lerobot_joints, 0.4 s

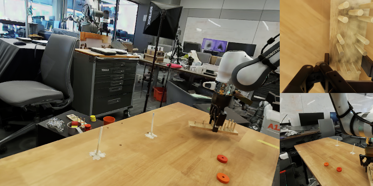R joints -46 42 27 -110 -33 145 -36, 582 -200 44, 0 -1 -100, -61 79 -1, 54. Camera 338 607 385, 64 -71 -29, -71 -69 14
{"j1.pos": -45.7, "j2.pos": 41.9, "j3.pos": 26.7, "j4.pos": -110.2, "j5.pos": -32.6, "j6.pos": 145.2, "j7.pos": -35.7, "grip.pos": 65}

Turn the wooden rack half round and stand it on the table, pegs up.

{"j1.pos": -49.3, "j2.pos": 43.7, "j3.pos": 30.1, "j4.pos": -108.2, "j5.pos": -34.3, "j6.pos": 142.6, "j7.pos": -53.0, "grip.pos": 17}
